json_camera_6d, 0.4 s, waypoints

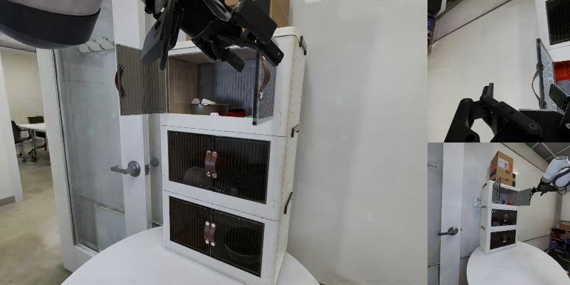R 77 -132 359, 75 43 51, -48 -18 86, 89. Camera 628, 2 -98 -19
{"arm": {"position": [0.077, -0.132, 0.359], "rotation": [-0.455, 0.887, -0.073, -0.482, -0.177, 0.858], "gripper": 0.089}}

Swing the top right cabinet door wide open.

{"arm": {"position": [0.070, -0.129, 0.349], "rotation": [-0.454, 0.888, -0.075, -0.483, -0.175, 0.858], "gripper": 0.089}}
